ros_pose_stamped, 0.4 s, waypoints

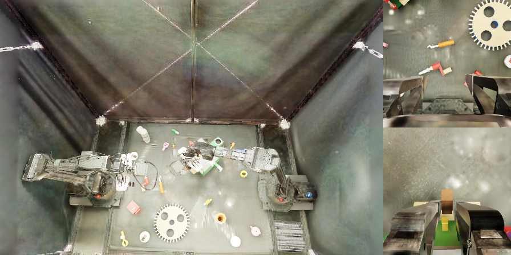R 112 22 83, -18 18 -97, 72 70 -1, 14. L 4 254 273, 1 -29 -96, -100 -1 0, 51. Camera -223 0 1250, 44 0 -90, 2 -100 1
right_pose: {position: {x: 0.1115, y: 0.0218, z: 0.0828}, orientation: {x: -0.386, y: -0.914, z: -0.046, w: 0.118}}
right_gripper: {position: 0.0138}
left_pose: {position: {x: 0.0043, y: 0.2540, z: 0.2729}, orientation: {x: 0.703, y: -0.696, z: 0.105, w: 0.102}}
left_gripper: {position: 0.0508}

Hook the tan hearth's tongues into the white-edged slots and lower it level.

right_pose: {position: {x: 0.0968, y: 0.0355, z: 0.0539}, orientation: {x: -0.382, y: -0.922, z: 0.023, w: -0.050}}
right_gripper: {position: 0.0000}
left_pose: {position: {x: 0.0041, y: 0.2539, z: 0.2731}, orientation: {x: 0.698, y: -0.701, z: 0.105, w: 0.103}}
left_gripper: {position: 0.0498}
